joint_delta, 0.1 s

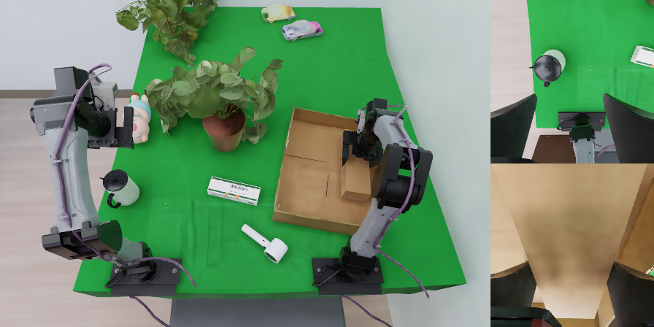R joints -12 112 84 -55 -1 -3, 353 -387 53, 14 -2 -99, -17 -99 0, 81. L joints 10 85 111 -88 5 10, 270 351 307, 47 0 -88, -1 -100 -1, 87. Camera -168 14 974, 49 -1 -87, -1 -100 1

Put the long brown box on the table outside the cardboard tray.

R495467635378500494459
